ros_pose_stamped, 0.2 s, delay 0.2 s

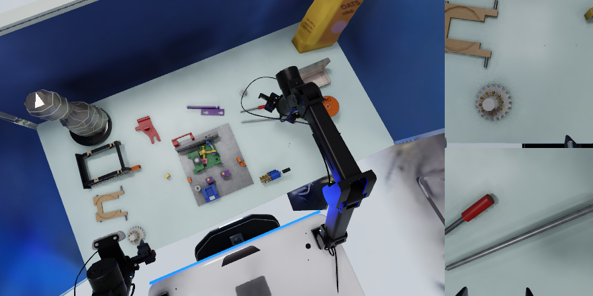R 456 -300 100, 15 8 -99, -72 -67 -16, 37. L 230 272 194, 47 -1 -88, -2 -100 0, 79. Camera 284 -35 968, 14 -6 -99, -37 -93 0
right_pose: {position: {x: 0.4559, y: -0.3003, z: 0.1003}, orientation: {x: -0.912, y: 0.401, z: -0.054, w: 0.065}}
right_gripper: {position: 0.0368}
left_pose: {position: {x: 0.2297, y: 0.2720, z: 0.1937}, orientation: {x: 0.971, y: -0.010, z: 0.240, w: 0.004}}
left_gripper: {position: 0.0786}

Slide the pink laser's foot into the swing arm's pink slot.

right_pose: {position: {x: 0.4667, y: -0.3597, z: 0.0957}, orientation: {x: -0.944, y: 0.314, z: -0.098, w: 0.023}}
right_gripper: {position: 0.0377}
left_pose: {position: {x: 0.2296, y: 0.2718, z: 0.1936}, orientation: {x: 0.971, y: -0.010, z: 0.240, w: 0.004}}
left_gripper: {position: 0.0787}
